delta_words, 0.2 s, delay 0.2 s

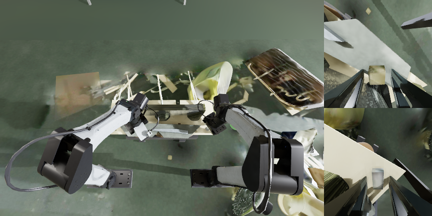R 265 707 195, -1 100 0, 50 1 -86, 47. L -131 691 196, -2 100 1, -78 -1 -62, 58. Camera 1138, 0 91 41, 100 0 0

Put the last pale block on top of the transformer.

R up 42 away 2 tipaway 2 open 1 L right 26 up 40 near 43 tipaway 4 ccw 2 tipright 2 open 1
